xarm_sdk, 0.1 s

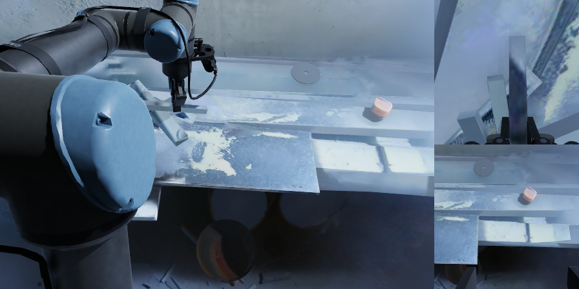R 379 -360 421, 47 -1 -88, -1 -100 1, 88. L 624 155 89, -20 12 -97, -93 -33 15, 19. Camera 73 -2 762, 53 4 -85, 5 -100 -2
right.set_servo_cartesian([378.6, -359.7, 421.3, 179.3, -28.1, -0.2])
right.set_gripper_position(850)
left.set_servo_cartesian([624.0, 155.0, 88.8, 171.4, 10.2, -72.4])
left.set_gripper_position(188)

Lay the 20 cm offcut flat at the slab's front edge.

left.set_servo_cartesian([624.7, 155.0, 104.1, 171.7, 10.2, -72.3])
left.set_gripper_position(0)
